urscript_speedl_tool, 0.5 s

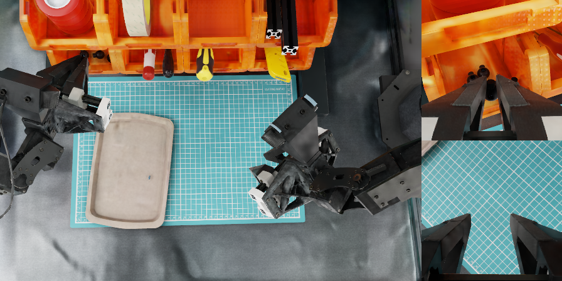R 107 661 87, -48 83 28, 71 18 69, 33. L -185 604 235, 26 32 91, 96 1 -28, 6. Camera 800, 3 98 18, 100 -3 0

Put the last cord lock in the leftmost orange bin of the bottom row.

speedl(in_tool([-0.001, 0.004, -0.013, -0.11, 0.29, -0.05]), a=5) # right
rq_move(100) # right
speedl(in_tool([-0.033, -0.001, 0.033, 0.07, 0.06, -0.02]), a=5) # left
rq_move(255) # left
